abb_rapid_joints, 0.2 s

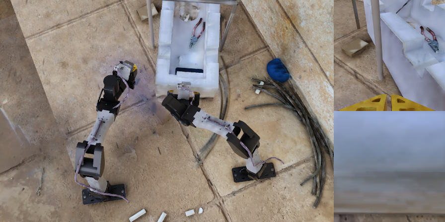R joints 48 116 84 -26 44 47, 405 -77 120, 77 -18 -62, -21 -98 1, 93. L joints -18 106 75 17 17 3, 517 136 246, 79 -56 -24, -58 -82 1, 2. Camera -56 59 1511, 27 -3 -96, -14 -99 -1
T_ROB_R: MoveAbsJ [47.7,115.9,83.7,-25.9,43.9,46.6], vmax, fine, tool0;
T_ROB_R: g_MoveTo 93.5;
T_ROB_L: MoveAbsJ [-17.8,106.0,74.6,16.8,17.3,3.3], vmax, fine, tool0;
T_ROB_L: g_MoveTo 1.8;

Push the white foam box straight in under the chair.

T_ROB_R: MoveAbsJ [47.3,116.3,83.4,-25.2,44.3,46.3], vmax, fine, tool0;
T_ROB_R: g_MoveTo 93.4;
T_ROB_L: g_MoveTo 2.9;
